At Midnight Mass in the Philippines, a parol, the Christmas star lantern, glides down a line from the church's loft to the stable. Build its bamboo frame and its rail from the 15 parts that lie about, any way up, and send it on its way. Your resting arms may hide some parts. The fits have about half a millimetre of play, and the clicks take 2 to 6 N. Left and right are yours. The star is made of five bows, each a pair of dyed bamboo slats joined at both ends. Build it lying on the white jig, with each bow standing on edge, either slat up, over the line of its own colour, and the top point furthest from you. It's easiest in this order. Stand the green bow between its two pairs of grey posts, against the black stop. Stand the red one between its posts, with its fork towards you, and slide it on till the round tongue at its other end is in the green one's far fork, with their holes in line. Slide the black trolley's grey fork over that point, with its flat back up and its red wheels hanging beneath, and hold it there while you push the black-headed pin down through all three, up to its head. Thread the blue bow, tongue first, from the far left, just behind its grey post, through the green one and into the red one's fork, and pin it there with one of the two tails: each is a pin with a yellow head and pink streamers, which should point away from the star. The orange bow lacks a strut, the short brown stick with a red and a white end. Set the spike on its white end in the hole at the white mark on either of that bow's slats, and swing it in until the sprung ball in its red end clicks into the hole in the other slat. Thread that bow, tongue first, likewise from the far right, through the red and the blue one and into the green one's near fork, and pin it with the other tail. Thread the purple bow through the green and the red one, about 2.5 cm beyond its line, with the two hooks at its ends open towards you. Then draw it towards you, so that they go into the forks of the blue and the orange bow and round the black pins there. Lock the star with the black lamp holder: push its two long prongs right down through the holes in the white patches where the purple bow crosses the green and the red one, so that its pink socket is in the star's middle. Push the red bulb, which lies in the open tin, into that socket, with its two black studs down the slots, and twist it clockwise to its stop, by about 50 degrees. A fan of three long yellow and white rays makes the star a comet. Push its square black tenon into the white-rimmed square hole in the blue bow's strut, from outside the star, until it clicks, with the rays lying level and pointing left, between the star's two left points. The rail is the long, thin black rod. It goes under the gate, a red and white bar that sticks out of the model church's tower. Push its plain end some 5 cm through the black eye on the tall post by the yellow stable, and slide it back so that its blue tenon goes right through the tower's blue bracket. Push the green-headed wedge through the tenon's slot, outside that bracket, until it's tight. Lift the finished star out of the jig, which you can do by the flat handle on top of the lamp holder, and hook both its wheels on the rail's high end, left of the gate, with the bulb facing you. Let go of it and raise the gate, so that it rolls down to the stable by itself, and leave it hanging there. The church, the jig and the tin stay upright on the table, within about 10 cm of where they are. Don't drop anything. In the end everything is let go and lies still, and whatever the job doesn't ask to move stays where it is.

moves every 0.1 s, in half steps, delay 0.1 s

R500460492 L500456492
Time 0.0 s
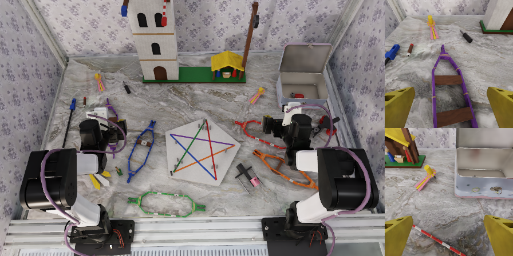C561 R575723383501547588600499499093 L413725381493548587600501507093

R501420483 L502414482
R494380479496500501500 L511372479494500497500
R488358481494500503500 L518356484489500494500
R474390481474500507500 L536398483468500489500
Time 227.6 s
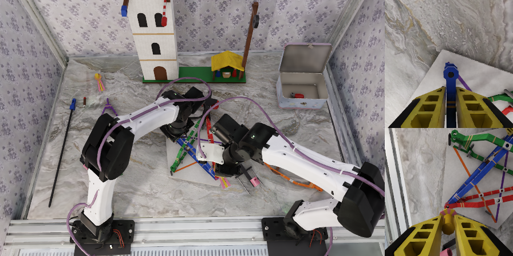C561 R513709328467594504510499599014 L477729367487598515574500567010

hold
hold
hold
hold
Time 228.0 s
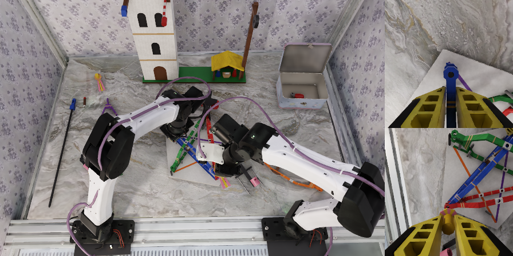C561 R513709328467594504510499599014 L477729367487598513574501568010

hold
R500506500
R501512499
R501516499
R500518500
R496516504
R493514507
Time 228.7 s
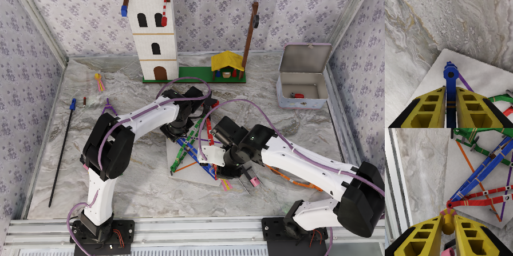C561 R515712326469595502510501599014 L477729367487598512574501568010

R490508509504500504490
R488502511505500506490
R487498509505500506490
R487498509504500504490
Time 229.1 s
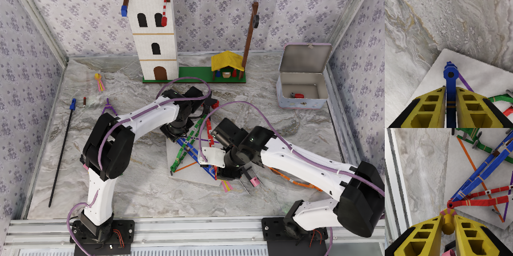C561 R515713326469595502510501599014 L477729367487598512574501568010

R490498509504500504490
R490498509504500504490
R491500508
R494500505
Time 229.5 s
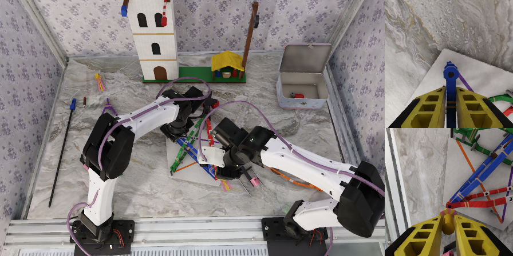C561 R514713327468595503510500599014 L477729367487598512574501568010

R497502503
hold
hold
hold
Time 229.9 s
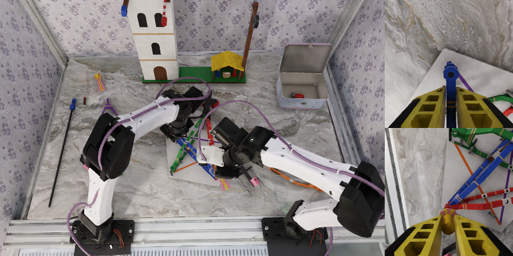C561 R513713327467594504510499599014 L477729367487598512574501568010

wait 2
R500504500
R500506500
R500508500
R500508500
R499504501
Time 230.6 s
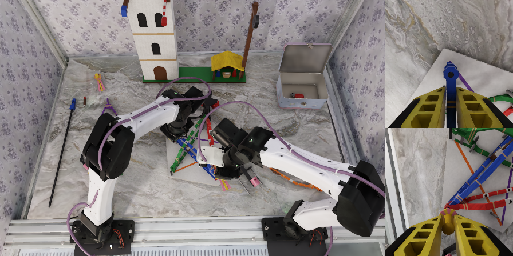C561 R514714327467594504510500599014 L477729367487598512574501568010

hold
hold
hold
hold
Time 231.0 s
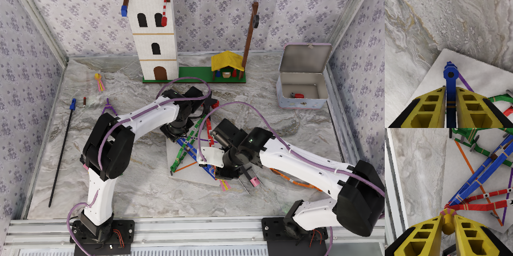C561 R513715327467594504510499599014 L477729367487598512574501568010

R499502501500502500490
R500504500
R500508500
R500510500
R500510500
R500510500
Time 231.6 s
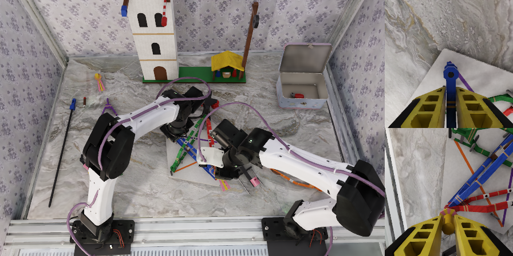C561 R513716327467594504510499599014 L477729367487598512574501567010

R500510500
R500512500
R500510500
R500508500
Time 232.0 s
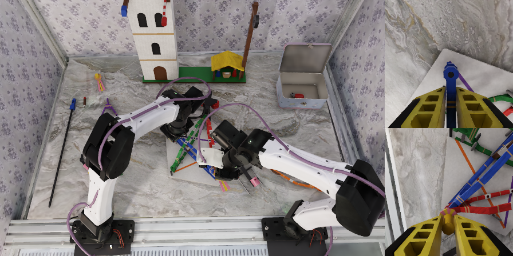C561 R513716327467594504510500599014 L477729367487598512574501567010

R501508501
R501508501
R500508500
R500508500
R500506503
hold
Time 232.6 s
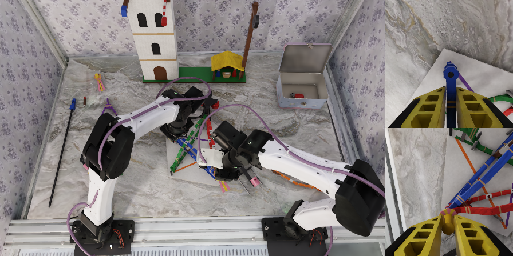C561 R513717327467594504511500599014 L477729367487598513574501567010

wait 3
R500502500 L500502500
R500506500 L499504499
R500510500
R501514501
R504516499500500497490
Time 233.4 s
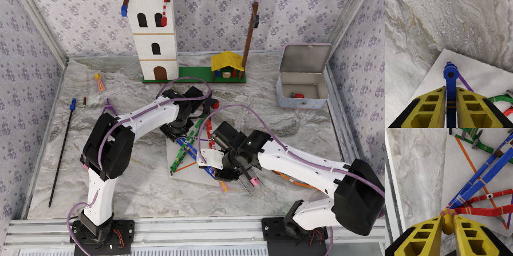C561 R513719327467594504511500599014 L477729367487598513574501567010

R509514498497500494490
R512512495496500493490
R516516494495500491490
R516516494495500491490
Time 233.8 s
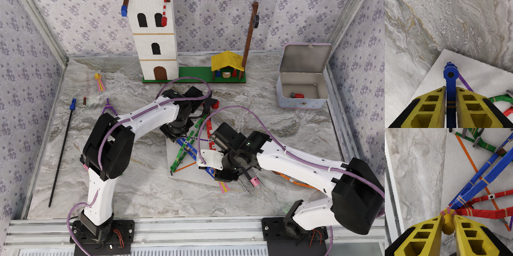C561 R513720327467594503511500599014 L477729367487598513574501567010

R516514494495500491490
R514514492496500493490
R516512491496500493490
R516512491496500493490
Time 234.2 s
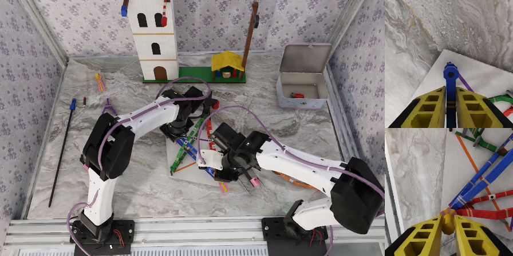C561 R513720327467594503511501599014 L477729367487598513574501567010

R516512494496500493490
R514512492496500493490
R514510492496500493490
R513510491496500493490
R510508493497500494490
R510508493497500494490
R512508495497500494490
R512506495497500494490
R512506495497500494490
R510506493497500494490
R510506493
R510504493
R512504495
R512504495
R509504495
R509504495
R509504495
R510504496
R509504495
R509504495
R509504495
R503502500500500497514 L500502497500500500514
R496500504500500500513 L501502499500500500513
R496490504500500500511 L501492499500500500511
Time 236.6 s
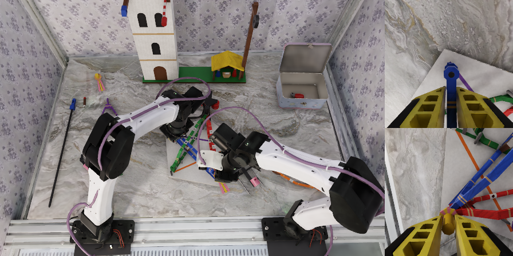C561 R517724326475597501512502599026 L476730365486598511574503567021

R472462514505498517500 L510472507
R478426512505498520500 L515436505
R485392511506498521500 L520402501
R469388523510496529500 L518408502506500497500
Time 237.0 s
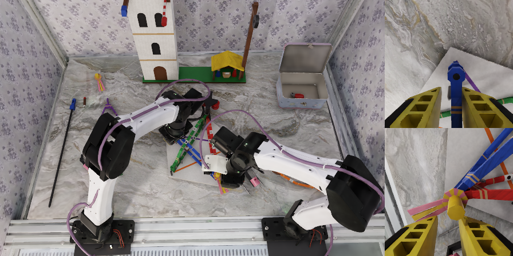C561 R523723323484599496513506599026 L476727365486598510574504567021

R451398532517496536500 L511430500506500497500
R446424527516494535500 L507454493
R444438527516494535500 L510460499506500497500
R439438531517496536500 L514460503509500495500
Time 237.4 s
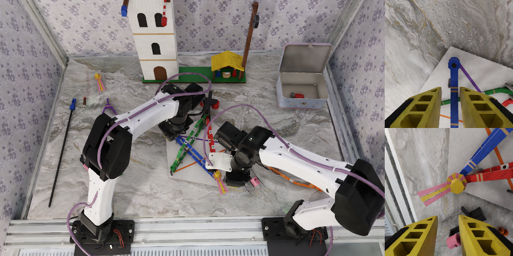C561 R525718322486599496513506599026 L476724365484598508574506567021

R435438535518496540500 L517460506510500493500
R438444533517496536500 L514462506510498493500
R446456527513496532500 L511468506509498495500
R457474521509498524500 L505478506506498497500
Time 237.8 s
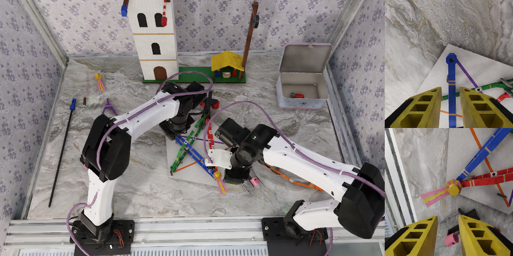C561 R521712324477597500512503599026 L478720365487598511574503567021

R470488517506498516500 L500492503
R478494515505500512500
R485496511505500509500 L497504500
R491498508 L499504501
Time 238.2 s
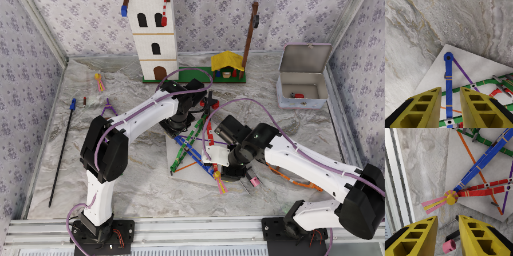C561 R518711326470595501511502599026 L478718366487598512574501567021

R498500504 L499504501
L499504501
R504504499 L497504500
R504506496 L497504500
